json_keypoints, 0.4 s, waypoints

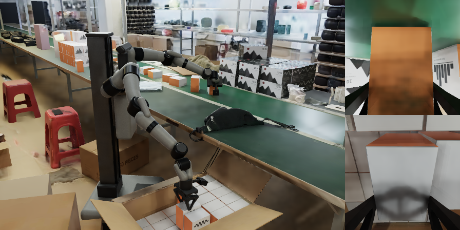R 388 -541 245, 0 -2 -100, 62 -78 2, 62. L 517 515 528, -12 81 -58, -99 -14 1, 62. Camera 455 -1688 1092, -10 93 -34, 99 11 0
{"right": {"points": [388.1, -538.3, 364.9, 362.7, -508.8, 244.3, 413.3, -572.8, 245.6]}, "left": {"points": [530.9, 418.1, 597.4, 476.5, 509.6, 528.6, 557.3, 520.7, 527.7]}}

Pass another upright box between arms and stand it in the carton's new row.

{"right": {"points": [385.8, -525.2, 353.2, 370.9, -510.0, 233.3, 396.8, -542.0, 233.1]}, "left": {"points": [514.3, 380.5, 638.6, 489.5, 479.6, 572.5, 530.7, 481.1, 572.1]}}
